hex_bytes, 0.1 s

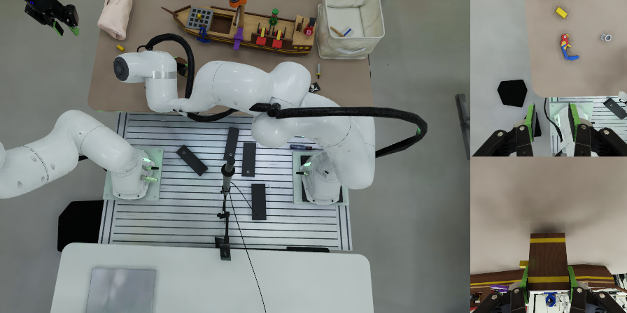R -209 940 629, 33 77 54, -85 0 52, 47. L -531 720 602, 0 100 0, 100 0 -3, 45. Camera 1003, 1 97 25, 100 -1 0

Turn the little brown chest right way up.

800800800800800800EBF8008008008008008007AF
